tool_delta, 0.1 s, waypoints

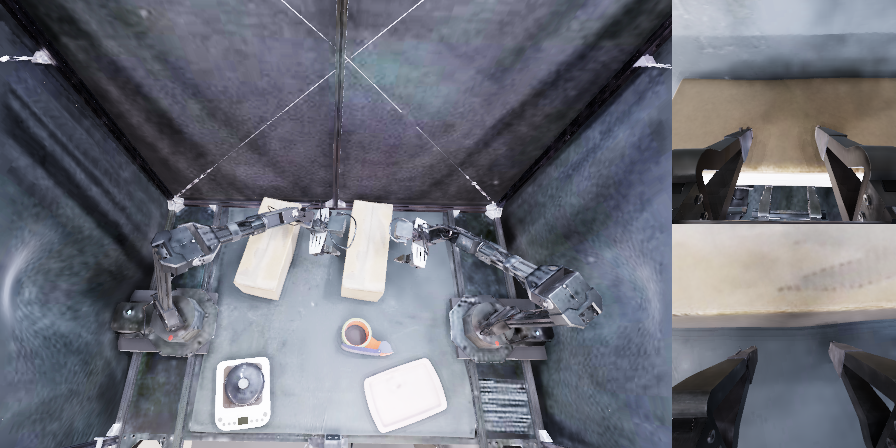R 218 1035 400, -55 83 9, 15 -1 99, 58. L 28 1042 422, 65 75 -12, 17 1 99, 58. Camera 1143, 2 90 43, 100 -2 0

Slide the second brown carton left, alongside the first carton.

R495498513501500502501 L500500499500500500501
